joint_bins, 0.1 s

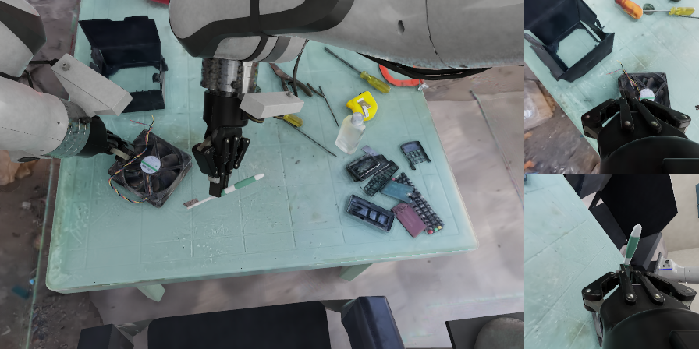R joints 47 39 -7 -91 40 96 -26, 329 15 113, -70 17 -70, -49 61 63, 12. L joints -17 24 -1 -128 114 191 85, 457 190 54, 31 -29 -90, -66 -75 2, 6. Camera 76 5 705, 42 -10 -90, -11 -99 6

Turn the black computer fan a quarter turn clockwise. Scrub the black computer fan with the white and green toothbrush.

127 132 128 134 129 124 130 0 121 132 137 134 128 137 134 1
